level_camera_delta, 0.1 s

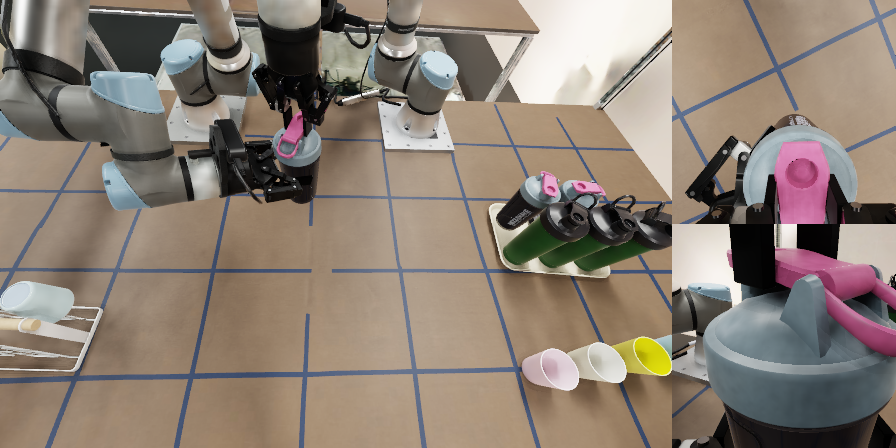R -40 448 396, 87 26 43, 44 0 -90, 78. L -46 350 401, 1 100 0, 92 -1 -40, 33. Camera 709, 5 86 50, 100 -6 0

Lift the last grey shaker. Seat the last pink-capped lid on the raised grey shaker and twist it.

R500500500500500500459 L502499500500500500467
